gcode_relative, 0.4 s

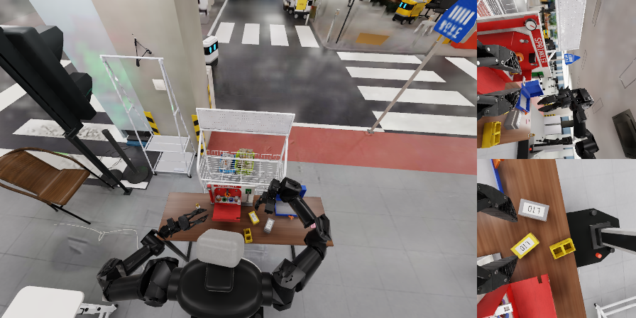R 422 -200 229, -19 17 -97, 21 97 13, 62. L 381 152 264, 46 -88 8, -87 -47 -12, 28. Camera -45 -56 1357, 62 2 -79, 5 -100 1

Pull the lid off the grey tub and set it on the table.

T1 G91 G1 X-15.6 Y-57.3 Z-71.5 A-2.5 B14.2 C-8.2 S62.7
T2 G91 G1 X0.0 Y0.0 Z0.0 A0.0 B0.0 C0.0 S28.4
